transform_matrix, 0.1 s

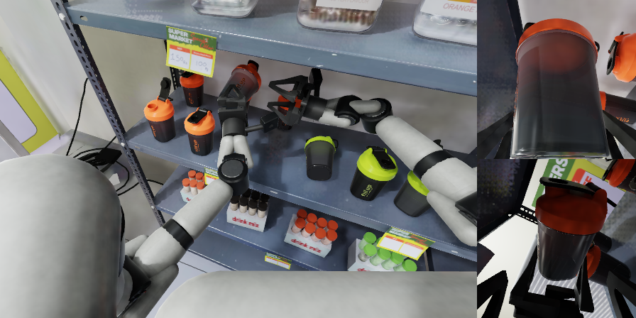R 614 -33 203, 37 93 8, 42 -8 -90, 89. L 619 69 191, 97 1 24, 24 -10 -97, 72. Base. Camera 63 62 532, 70 -1 -72, 0 -100 1
right matrix: 0.831 0.418 0.366 0.614 -0.367 -0.084 0.927 -0.033 0.418 -0.905 0.084 0.203; gripper: 0.089
left matrix: -0.010 0.237 0.971 0.619 -0.995 -0.102 0.015 0.069 0.102 -0.966 0.237 0.191; gripper: 0.072
base: 0.000 0.000 0.000

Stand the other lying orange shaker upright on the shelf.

right matrix: 0.848 0.390 0.358 0.619 -0.360 -0.071 0.930 -0.029 0.389 -0.918 0.080 0.203; gripper: 0.090
left matrix: -0.011 0.247 0.969 0.621 -0.995 -0.096 0.013 0.071 0.096 -0.964 0.247 0.196; gripper: 0.062
